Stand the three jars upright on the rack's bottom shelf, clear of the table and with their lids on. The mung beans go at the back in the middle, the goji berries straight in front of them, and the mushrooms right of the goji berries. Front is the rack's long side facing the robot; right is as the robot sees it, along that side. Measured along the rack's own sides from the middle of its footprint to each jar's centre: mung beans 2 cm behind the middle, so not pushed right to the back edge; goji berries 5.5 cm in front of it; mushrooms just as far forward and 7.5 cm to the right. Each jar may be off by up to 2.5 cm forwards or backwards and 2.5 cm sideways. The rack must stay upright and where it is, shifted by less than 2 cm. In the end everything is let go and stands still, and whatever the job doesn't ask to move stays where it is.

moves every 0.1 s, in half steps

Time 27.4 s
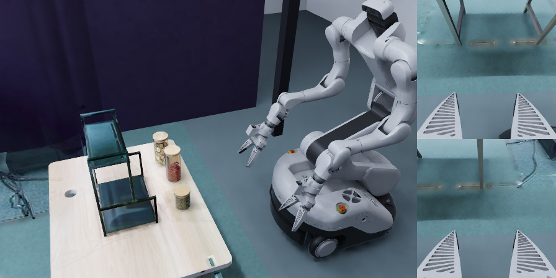C534 R550822666448584486471498596119e671720691 L591825555454588485471501596119e707720581 E500533

R505478491495498503490 L499478504499502504489 B500500498 E499499
R510456482489496507490 L497456509497504509489
R522426472490492511495 L498426518497506516495
R527404465494490519500 L497402522495508522500
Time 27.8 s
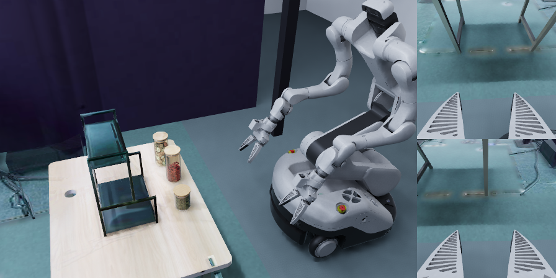C534 R552809661443579479467502594108e678719694 L589812557446583485474501597107e714719582 E500533

R534392456493488521500 L496388526494510523500
R534390461493488521500 L499384527494510523500
R533386458491488522500 L497382527494510525500
R532386456491486522500 L497382527494510525500
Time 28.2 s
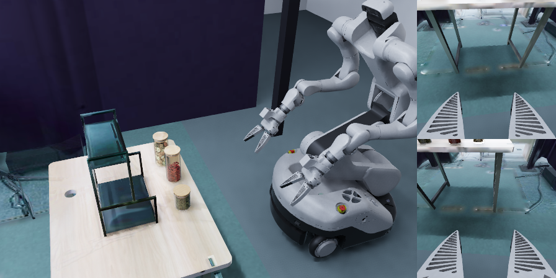C534 R557786651433568469459502591108e693714700 L587788562431571485480501598107e728714584 E500533

R534386456491486520500 L497382527496510526500
R532384456491488520500 L495380528496510526500
R532384456489488522500 L496382526496510524500
R532386456489488522500 L496384526498510525500
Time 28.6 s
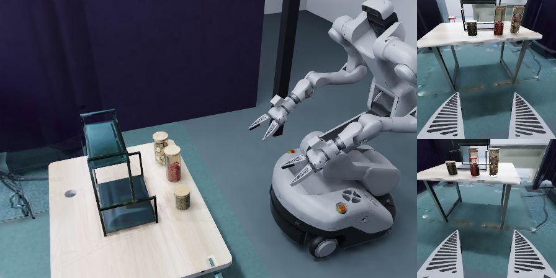C534 R563761642427554458451501587108e703708706 L586763566418556488487501599107e739708585 E500533

R528402461492488518500 L496400524499508523500
R524416466493490515500 L499416523498508518500
R519438475494494511500 L499438516500506513500
R515456482496496507500 L498454512501504511500
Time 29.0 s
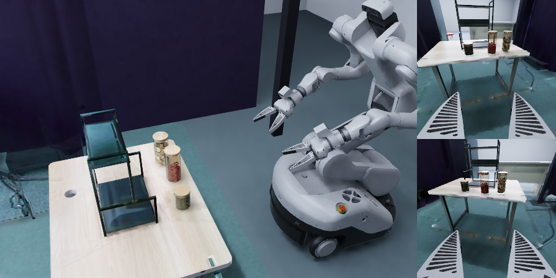C534 R567746636425545451446501584108e708704710 L585747570412546491491501600107e745704585 E500533

R507478492 L499476508
R503492499 L501492504
hold
hold
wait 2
